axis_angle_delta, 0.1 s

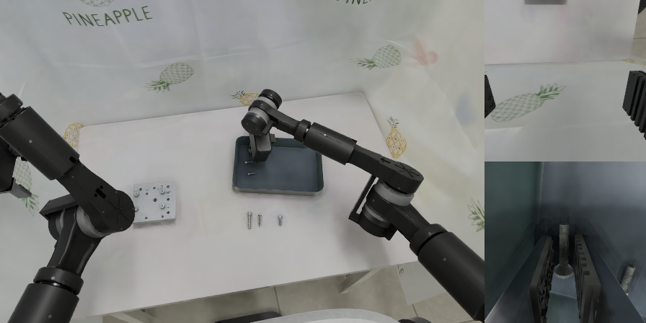R 647 -99 20, 15 8 -98, -99 4 -15, 13. L 462 397 349, -1 0 -100, -100 2 1, 80. Camera 73 37 943, 50 -9 -86, -17 -99 0

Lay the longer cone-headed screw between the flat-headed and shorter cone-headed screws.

right position: 0.1 0.0 -0.2; rotation: -0.56 0.15 0.81 0.1; gripper: 0.0
left position: 0.0 0.0 0.0; rotation: -0.44 0.11 -0.89 0.1
